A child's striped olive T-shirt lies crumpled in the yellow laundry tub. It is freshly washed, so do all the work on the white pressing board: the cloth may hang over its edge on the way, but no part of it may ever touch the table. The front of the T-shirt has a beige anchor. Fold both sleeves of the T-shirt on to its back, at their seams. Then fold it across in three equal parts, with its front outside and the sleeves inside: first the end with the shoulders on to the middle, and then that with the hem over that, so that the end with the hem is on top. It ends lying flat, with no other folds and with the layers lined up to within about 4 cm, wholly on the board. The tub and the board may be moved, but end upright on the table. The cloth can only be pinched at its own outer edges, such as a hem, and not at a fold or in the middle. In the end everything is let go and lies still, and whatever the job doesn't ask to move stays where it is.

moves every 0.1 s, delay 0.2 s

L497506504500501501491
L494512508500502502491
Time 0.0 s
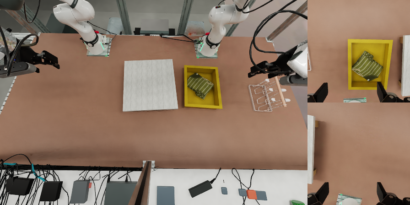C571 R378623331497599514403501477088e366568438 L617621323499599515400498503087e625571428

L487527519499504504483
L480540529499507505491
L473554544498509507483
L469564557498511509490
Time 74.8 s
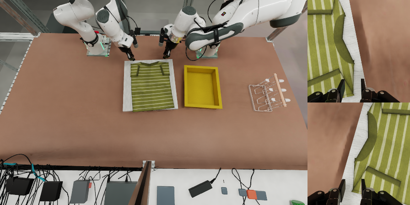C571 R461692405526596509531500405033e371565468 L520692410473596503513500599033e650591405

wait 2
R503506500 L497506497
R507513500500502501500 L495513495
R512524500500503501500 L492524493500502500500
R517533501501504501500 L489531492
R515532503501503501500 L489529492498502501500
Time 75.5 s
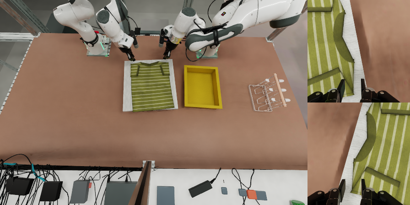C571 R461693404527596508530500405033e372565466 L520694409474596505512499599033e650592404

R512528503 L490523493497501501500
R508521502 L492516494496501501500
R506516501 L493513493495500501500
R504513501 L495513493495500501500
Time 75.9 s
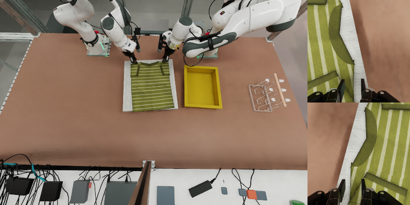C571 R464702404527596509528501404033e377566458 L519703409474596508514496599033e645594400

R503512502 L495513493495499501500
R502509502 L496509494496499501500
R502506503 L496505494496498501500
R501504503 L498504494495498500500
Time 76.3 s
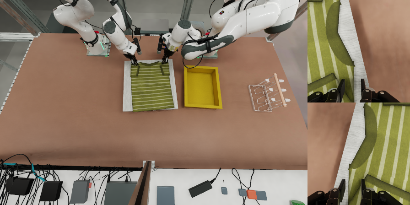C571 R465706404527596509527501404033e379566453 L518706408474596508516496599033e643595399

R501504503 L499504494495498500500
R501504503 L499504494495498500500
R501504503 L499504494495498500500
R501503503499501501467 L500504495496498500467
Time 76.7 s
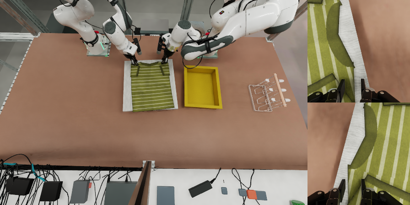C571 R465706404527596509527501404033e380566453 L517706408473596508516497599033e643595399

R500503503500501501467 L501504496497499499467
R499503503500501501468 L503503497498499499467
R495504501501500501485 L504503499499500498483
R495504499501500501488 L504503499500500499488
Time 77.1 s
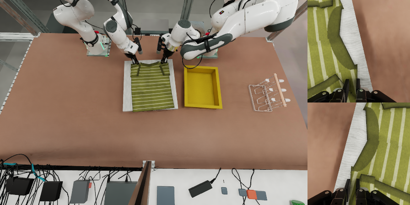C571 R467706405527596508527500404013e380567453 L516706407472596504515500599014e641593400

R495504500501500501488 L504503500501500499488
R495504500501500501488 L503503501501500499488
R495504500 L503503502
R495504500 L503502502
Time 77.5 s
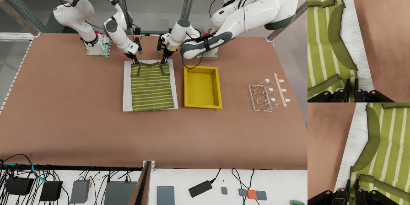C571 R467706405527596508527500404012e380567453 L516706406473596503515501599011e640592401

R495504500 L503502502
R495503500 L503502502
R495503500 L503502502
R495503500 L503502502
R495503500 L503502502
R495503500 L503502502
R495503500 L503502502
R495503500 L503502502
R495503500 L503502502
R495503500 L503502502
R495503500 L503502502
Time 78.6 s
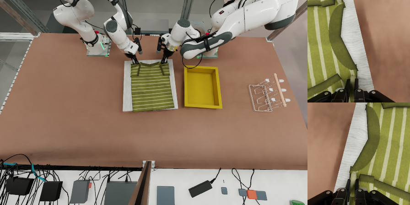C571 R467706405527596508527500404012e380567453 L516707406473596503515501599011e640592401

R495503500 L503502502
R495503500 L503502502
R495503500 L503502502
R495503500 L503502502
R495498499501500500490 L503497501501500501490
R495493498501500499490 L504493500502499502490
R494480494502501496490 L505481497502498506490
R494466491502502494490 L507469494503497510490
R494450484502503491490 L507454488503495513490
R496435479501503490490 L505442486504494516490
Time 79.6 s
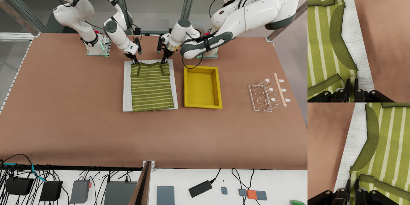C571 R467706404528596508526501403012e379566453 L517706406472596502514502599011e642592402

R500426475501504490490 L502436483505494516490
R502422473501504490490 L500433481506495515490
R504426471503503491490 L500434478508496514490
R506430469505503492490 L500436474509496512490
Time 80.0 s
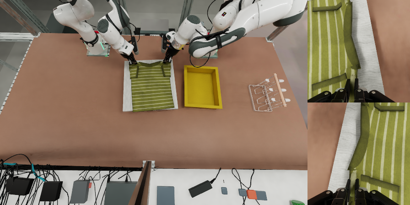C571 R465695396534594510521503402012e376565458 L520695399463593499506504600011e653591406

R507438464507503494490 L500439467511496511490
R508444458509503496490 L500442461513497510490
R509454453511503497490 L501449455515497509490
R512463448514503498490 L501455452516497509490e519535484
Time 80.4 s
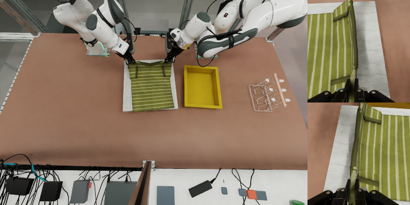C571 R465679386539591512516506402012e373565460 L521683390457590501498498600011e663596408

R514478445516502498490 L501467450518498509490e513536481
R516488443517502499490 L501477449519498508490
R518502444518501499490 L498492452519500508490
R519510447518500499490 L494502456520501508490
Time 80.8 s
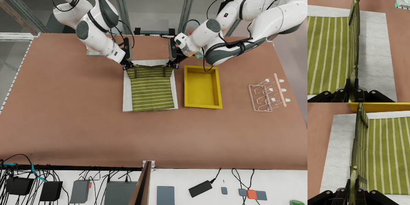C571 R465671371540589521511518402012e375567448 L524675374454588509492485599011e666602405

R520519452518499499490 L490513462522502509490
R520524456519499500490 L489520466523502509490
R520528460519500501490 L489525470524500508490
R519529461520501501490 L489528472525499508490
